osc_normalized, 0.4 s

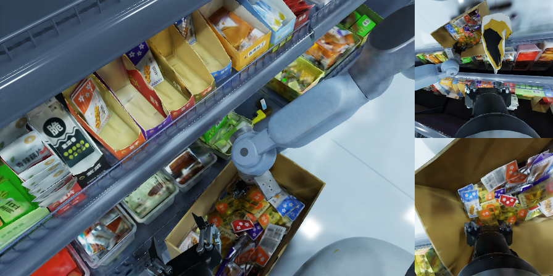R 422 -78 254, 3 -16 -99, 26 95 -15, 81. L 389 214 622, 75 -29 -60, 23 96 -19, 75. Camera 228 291 1179, 38 -37 -85, -69 -72 0

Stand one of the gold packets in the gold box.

[0.008, 0.004, 0.009, -0.002, -0.003, 0.005, -0.44, 0.000, 0.000, 0.000, 0.000, 0.000, 0.000, -0.46]
